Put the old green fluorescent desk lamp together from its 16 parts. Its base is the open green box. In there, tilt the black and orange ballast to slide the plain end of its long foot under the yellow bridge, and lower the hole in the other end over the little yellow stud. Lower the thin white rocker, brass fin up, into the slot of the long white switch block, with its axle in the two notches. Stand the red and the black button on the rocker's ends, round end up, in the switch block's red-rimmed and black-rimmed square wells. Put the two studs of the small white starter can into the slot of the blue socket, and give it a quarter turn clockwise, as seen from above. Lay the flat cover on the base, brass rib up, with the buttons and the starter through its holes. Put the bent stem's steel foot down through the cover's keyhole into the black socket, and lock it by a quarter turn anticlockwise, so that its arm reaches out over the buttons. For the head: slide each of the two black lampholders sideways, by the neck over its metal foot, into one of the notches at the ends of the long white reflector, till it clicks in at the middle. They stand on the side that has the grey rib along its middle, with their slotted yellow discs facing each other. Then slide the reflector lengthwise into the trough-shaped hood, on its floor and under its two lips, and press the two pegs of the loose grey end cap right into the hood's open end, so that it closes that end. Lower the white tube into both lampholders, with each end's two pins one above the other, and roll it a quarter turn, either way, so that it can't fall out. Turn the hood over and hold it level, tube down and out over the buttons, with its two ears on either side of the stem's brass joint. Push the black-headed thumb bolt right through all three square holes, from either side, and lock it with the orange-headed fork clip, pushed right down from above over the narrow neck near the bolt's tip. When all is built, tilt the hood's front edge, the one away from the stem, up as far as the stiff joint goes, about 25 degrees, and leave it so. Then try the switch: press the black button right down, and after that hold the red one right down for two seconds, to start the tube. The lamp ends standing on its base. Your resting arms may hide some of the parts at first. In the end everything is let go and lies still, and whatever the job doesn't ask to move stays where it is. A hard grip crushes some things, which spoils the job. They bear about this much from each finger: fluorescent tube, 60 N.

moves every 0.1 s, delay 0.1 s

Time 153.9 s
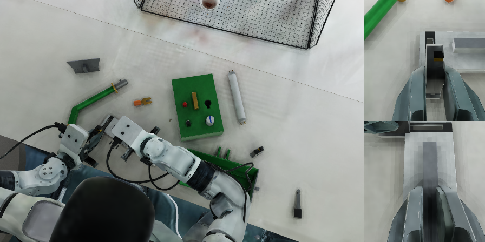C575 R463722301441570540555499583012e526686259 L447719305546550573584501446012e399660262

L501498503
L501498503
L501498503
L501498502
L501498502
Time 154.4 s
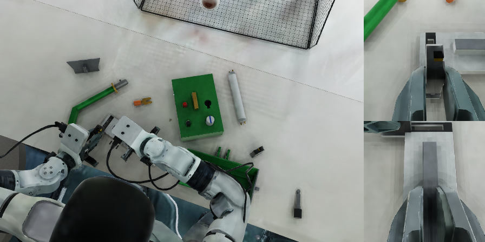C575 R463722301441570540555499583012e526686259 L447719306546550573584501446012e399661262

hold
L502499503502500498490
L503500504503501498490
L504500504503501498490
L503500504503501498490
L503500505501502500490
L504499505499503502490
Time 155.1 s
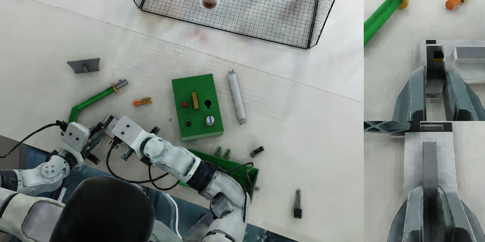C575 R463722301441570540555499583012e526686259 L449719308548546574584501445012e399662262

L504499505497503503490
L504500504496503502490
L503500503498501501490
L503500503500498500490
L503499503501497499490
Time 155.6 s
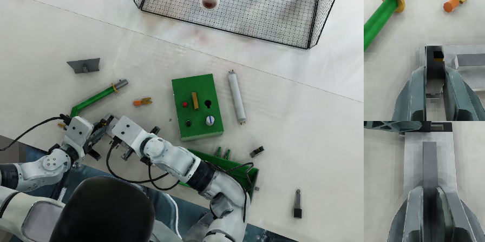C575 R463722301441570540556499583012e526686259 L450719310548549572583501444012e399662263

L504499504502496498490
L503499503502499499490
L503499503503502499490
L502499503503505499490
L502499503503505498490
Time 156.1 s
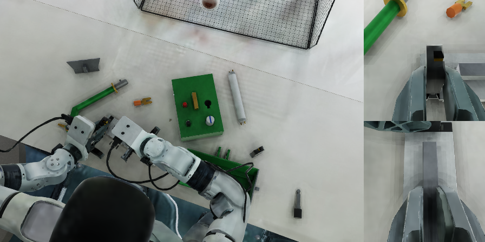C575 R463722301441570540555499583012e526686259 L451719311549547574583501445012e399664263

R499500500 L502499502501502500490
R498501498 L502499502499500502490
R497501496 L502499502498498503490
R496502495 L502499502497497502490
R497502496 L501499501498498501490
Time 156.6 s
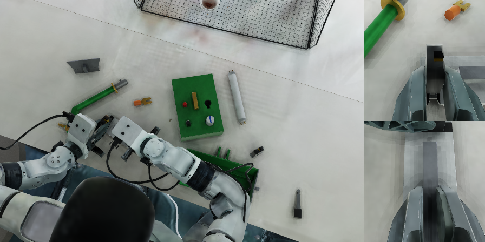C575 R463722301441570541556498583012e526687259 L452719312548548573583501445012e399664263

R497502496
R497502496
R497502496
R497502496
R498501497
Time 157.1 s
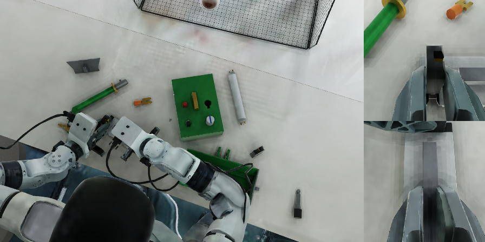C575 R463722301441570541556498583012e526687259 L451719312547549573584501445012e399664263

R498501497 L501498500
R498501497 L501498500
R499501497 L501498500
R499501498 L501498500
R499501498 L501498500
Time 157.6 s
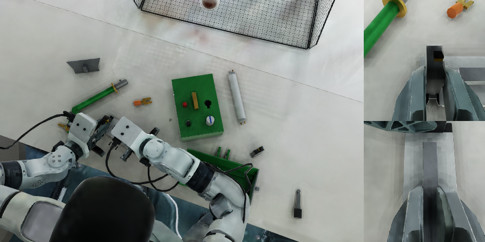C575 R463722301441570541556498583012e526687259 L451719312547550573584502445012e399664264

R499501498 L501498501
L501499501
R500500501500500500514 L501500500500500500514
R501499503501501500509 L500501499499500501507
R502499505502502499505 L499503498
R509499510503504498500 L495509495497500503500
R509499510503504498500 L492507491498500504500
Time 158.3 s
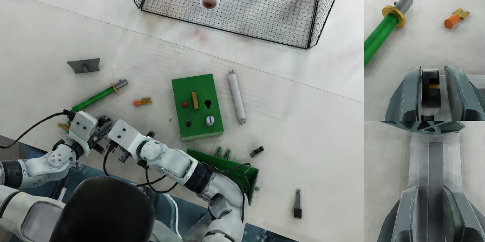C575 R460723299439570538553500585020e526687259 L453717313548547574584501445019e399663264

R509499510502504498500 L489504486499499506500
R510496509503504498500 L487501483501499509500
R512493508503504498500 L486501482503498510500
R513488505502504499500 L486501482504498513500
R512483504502503500500 L486501481505498514500
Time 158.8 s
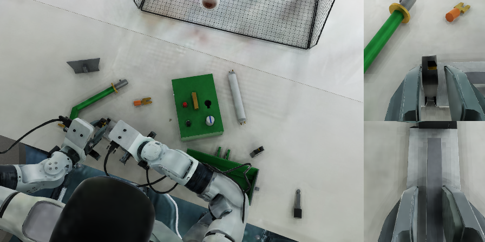C575 R462722298441571539554499584020e527687258 L449715308543547578584511447019e399659263

R511481503502503501500 L486501481507497517500
R511482503502503500500 L485502481507497518500
R532480501500508504500 L491501483504512511500
R554479497498513507500 L496502484500526504500
R567479495497518511500 L502502487498535501500
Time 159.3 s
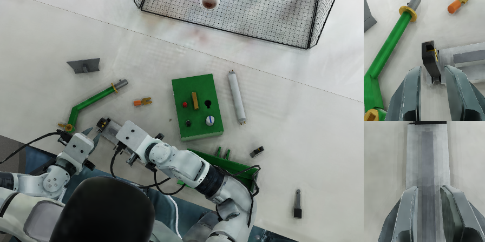C575 R476716295442570541562506578020e536685250 L448711302550544575571529436019e399655263

R565479494498518513500 L506503489496536500500
R564479496501518513500 L509504491495537503500
R565479499504518511500 L510504495495536505500
R566481501507516507500 L511505498494535508500
R568481502509515503500e514479452 L512506500493533510500
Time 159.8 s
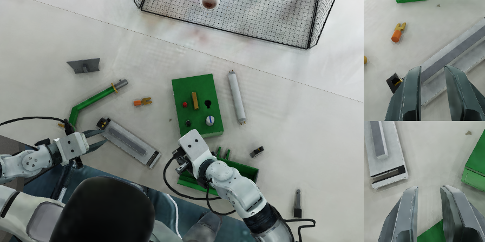C575 R504713289442564551577522560020e550680228 L457708298583546531520526406019e401653265

R572484503510511498500 L513509502492532514500
R577486504510509493500 L513511503491531516500
R579488504509505488500 L512512504490530518500
R579490502507502486500 L511514503490529520500
R573493503505499485500 L506515502490524520500
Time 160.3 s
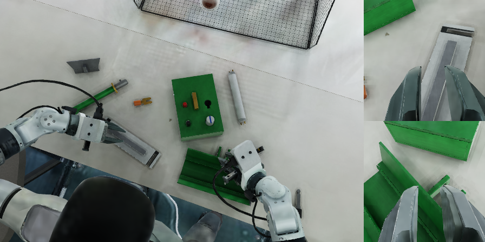C575 R533711287451564559582512556020e554672216 L469709297577561480463517409019e404663272

R567496502504498485500 L502516501490520520500
R553498503502498487500 L498515499491513516500
R541501503501499490500 L497513500493508513500
R527499503501500493500 L495509501495502508500
R518497503502501495500 L497506502497499505500
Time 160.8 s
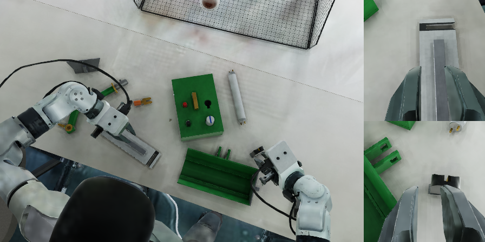C575 R548713287454568557580504559020e555669217 L470713296559570461442503418019e411670280

R512495503502502496500 L497504502497497503500
R510494504503502496500 L498503502498497502500
R510494504502502496500 L499502503498497501500
R510494504502502496500 L499501503498497501500
R509494503502502497500 L500501502499497501500
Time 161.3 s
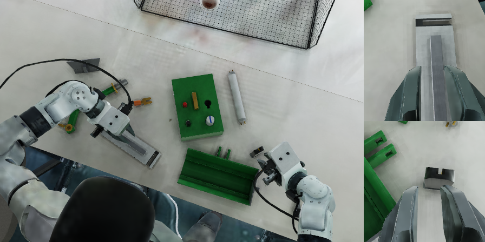C575 R549713287455569557580503560020e555669218 L469714297558571461443501418019e411670281

R507495503502502498500
R504497502
R502499500
hold
hold
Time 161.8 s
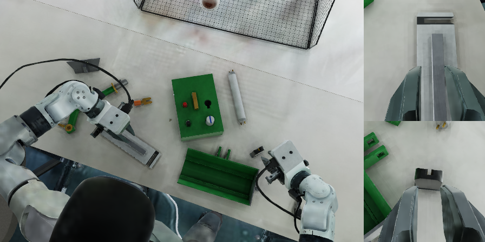C575 R551711288458568559581500558020e556668218 L469714297558571461445500417019e411670281

hold
hold
R498506502499502500518
R496512505498505499518
R493517507498507500510
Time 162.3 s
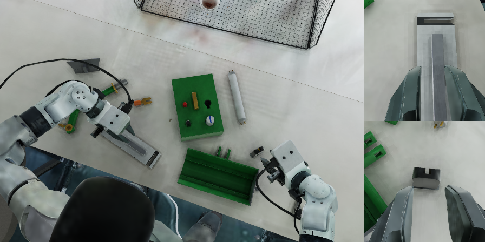C575 R551713289460569560583499556036e555669218 L469714297558571461445500417019e411670281

R492517506497507500500
R494512504498505500500
R495509504
R494508505
R494508505
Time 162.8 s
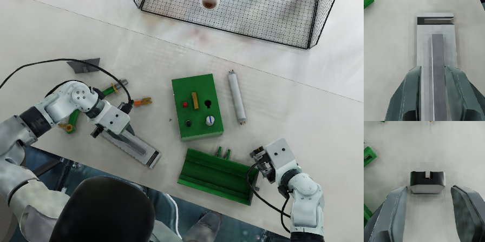C575 R549717291464570562587500550037e555672219 L469714297558571461445500417019e411670281

R496509505
R496509505
R496509505
R497507503
R497504501
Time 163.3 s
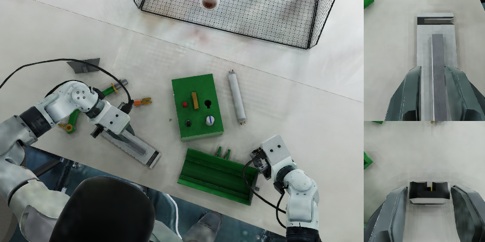C575 R548720293465570561587500550037e554674221 L469714297558571461445500417019e411670281

R498502501
R497501501
R497501501
R497501501
R498501501
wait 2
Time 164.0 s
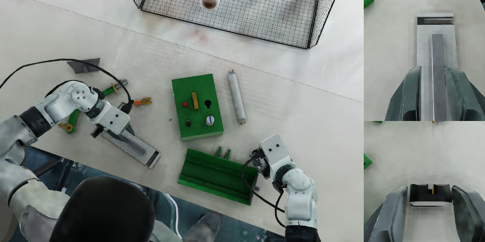C575 R547721293464571561587500550037e554675222 L469714297558571461445500417019e411670281

hold
hold
R499500501
R498500503500501501500
R498500503
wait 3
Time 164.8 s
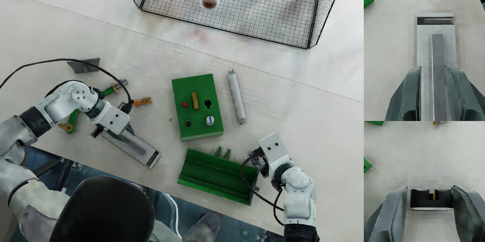C575 R547721294464571561587501550037e554675222 L469714297558571461445500417019e411670281

R500500500500500500477
R500500500500500500477
R500500500500500500488
R500500500500500500488
R500499500500500500488
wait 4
R500498500 L496500498500500500513
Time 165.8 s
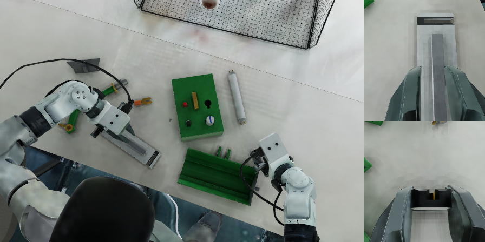C575 R547721294464571561587501549028e554675222 L469714297558571461445500417021e411670280

R500497500 L493500495500499500513
R500495500 L494500495499499499507
R500495500 L499499497
R500488501 L502498500
R500483501
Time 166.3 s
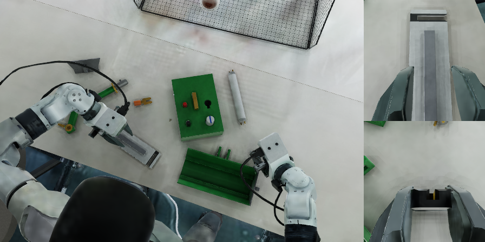C575 R546719293464571561587501550028e554674222 L467714295559571461445499416031e410669279

R500479501
R500478501
R500484501
R500492501
R500497501
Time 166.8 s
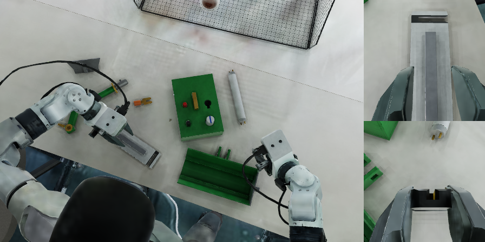C575 R546713293464571561587502550028e555670221 L468713296559571461445500416031e410669279

R501497501
R501497501
R501498501
R501499501
hold
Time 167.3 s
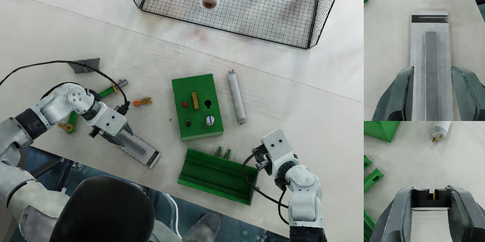C575 R547712294464571561587501549028e555670221 L468714295560570461446500416031e410670279

hold
L505507496
L509512494
L509515493
L507514493
L505512494
L504510494
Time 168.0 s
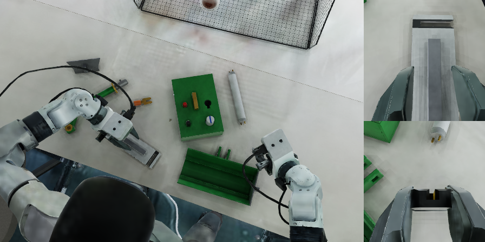C575 R547712294464571561587501549028e555670221 L472718294560570462446500416031e411672280

L504508495
L504508495
L504508495
L504508495
L502506495
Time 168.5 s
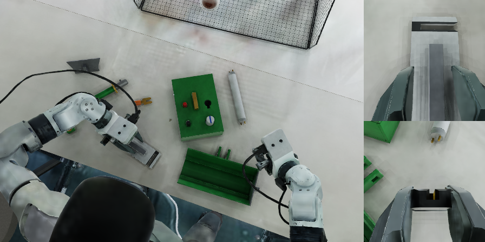C575 R547712294464571561587501549028e555670221 L474721292560570462446500416031e412674280

L501504496
L499503497
L499502498
L499502498
L500502498
L500501498
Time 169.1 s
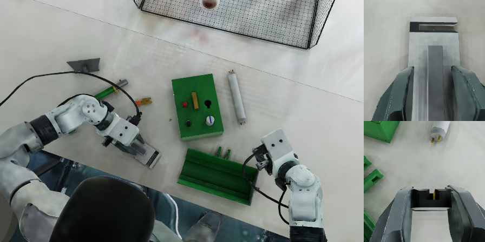C575 R547712294464571561587501549028e555670221 L474722292560571462446500416031e412674280

hold
hold
hold
hold
L500500501501500500469
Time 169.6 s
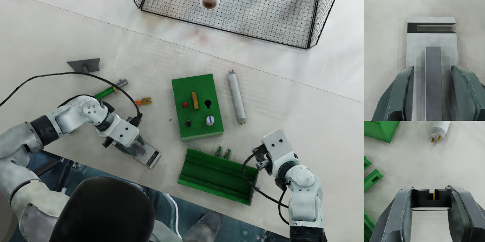C575 R547712294464571561587501549028e555670221 L474722291559571461446500416031e412674280

L500500500501500500469
L500500500500500500484
L500500500500500500489
L499500500500500500489
L499500500500500500489
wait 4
L501499501500498500490
L501498502
L503497505500492500490
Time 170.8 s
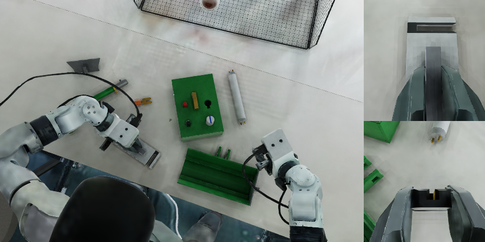C575 R547712294464571561587501549028e555670221 L474722291559571462446500416012e412674279

L504496508500488499490
L504496508500489499490
L505497507500490499490
L506499508500490499490
L505500508500489499490
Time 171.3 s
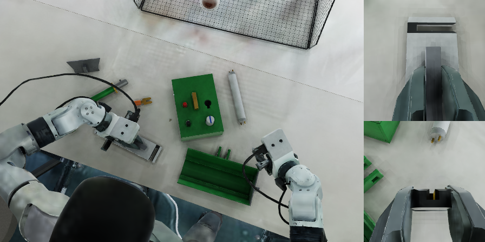C575 R547712294464571561587501549028e555670221 L475722294564571472460499408012e411673279

L504500507500491499490
L503501505500494499490
L502500503500497500490
hold
hold
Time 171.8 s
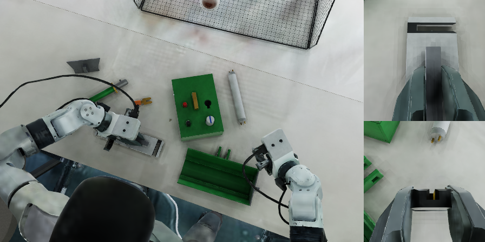C575 R547712294464571561587501549028e555670222 L476722296567571477468500405012e410673278

hold
R487494501499497500490
R474490501499493501490
R454486499497488502490
R443487497495486503490
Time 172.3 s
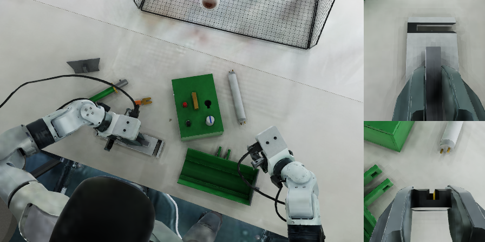C575 R539709295460570559583502555028e555670224 L476722296567571477468500405012e410674278

R435490494494484503490
R433496491493483503490
R433502487494481501490
R434505486496481500490
R435509483498480499490
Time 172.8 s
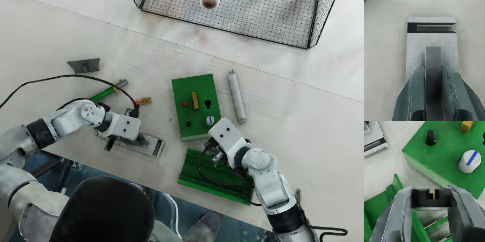C575 R507704293442570542563506577028e553673236 L476722296567571477468500405012e411674278

R435510481499480499490
R439517479501480498490
R441523477502479497490
R456532481503483497490
R467537485504487497490
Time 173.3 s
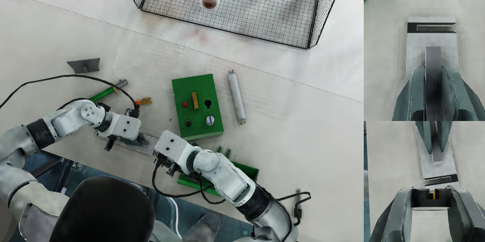C575 R482712285434570526539503592028e546680245 L476722296567571477468500405012e411674278

R480533490503492498490
R486527492502494499490
R492515494501496500490
R495507495
R496503495
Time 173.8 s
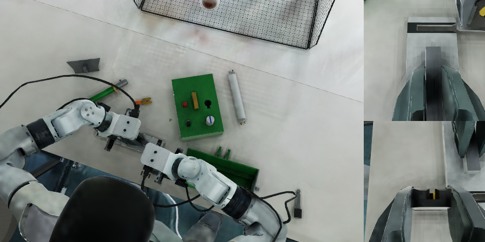C575 R479719284433570525534499594028e544684245 L476722297567571477468500405012e411674278

R496502495
R497502495
R497502495
R497501496
R498500497
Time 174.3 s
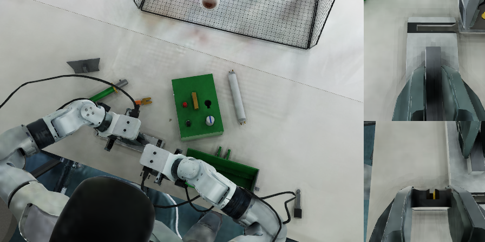C575 R478720283433570524533500594028e544684245 L476722297567571477468500405012e411674278

R499500498
hold
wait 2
R499501502501500499490
R498501505502500498490
R499501504
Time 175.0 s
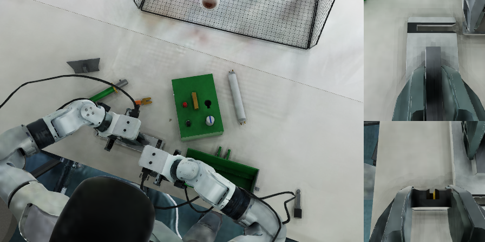C575 R477720283433570523532499595028e543684245 L476722297567571477468500405012e411674278

R501500504
R502500504
R502500506
R502500507
R501500506
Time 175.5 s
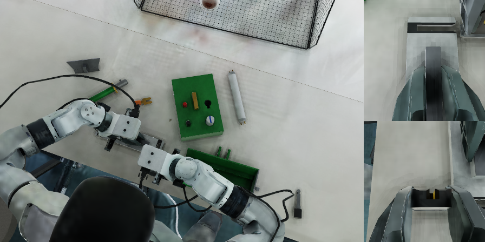C575 R478721284434571524533498595028e543684246 L476722297567571477468500405012e411674278

R501499505
R501499505
R502498505
R503499505
R502498505
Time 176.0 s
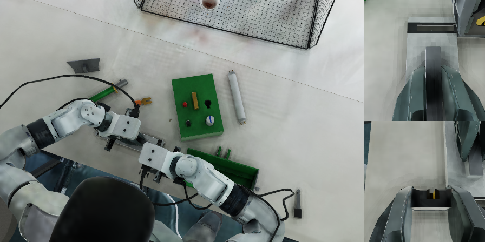C575 R478721285433571524532499595028e543684247 L476722297567571477468500405012e411674278

R502498505
R501498505
R500497505
R501497505
R503497504
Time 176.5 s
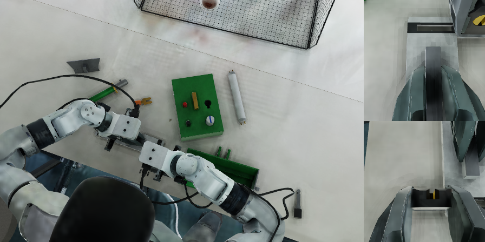C575 R478720286434571524532498595028e543683247 L476722297567571477468500405012e411674278

R503497505
R502496507
R501497507
R501498507
R501498507
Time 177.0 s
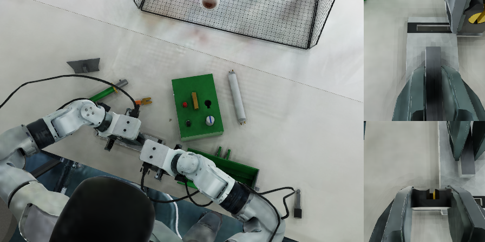C575 R479720287434571524532498595028e543683247 L476722297567571477468500405012e411674278

R501498507
R501498506
R501498505
R501498504
R501498504
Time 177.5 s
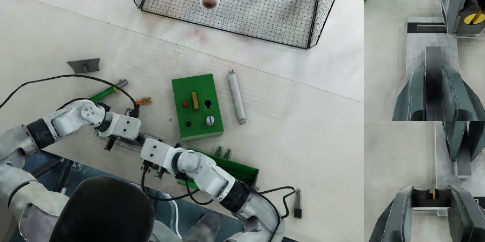C575 R479720287434571524532498595028e543683248 L476722297567571477468500405012e411674278

R501498504
R501498503
R500498502
R500498502
R500499501
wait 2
R500499503
R501499505502500500490
R502499507503500499490
R502499507504500499490
